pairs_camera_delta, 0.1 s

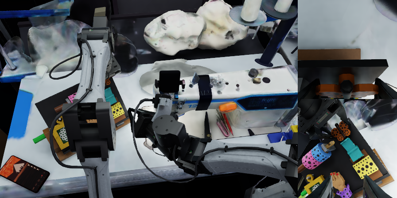R -39 40 736, -58 -50 65, 70 9 70, 35. L -163 -73 843, -18 33 93, 83 -46 32, 59. Camera 820, 0 -58 -81

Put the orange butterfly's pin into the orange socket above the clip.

R: position x=+0 y=+0 z=+0 rotation rx=-0.1 ry=+0.0 rz=+0.0 grip=+1 | L: grip=+19
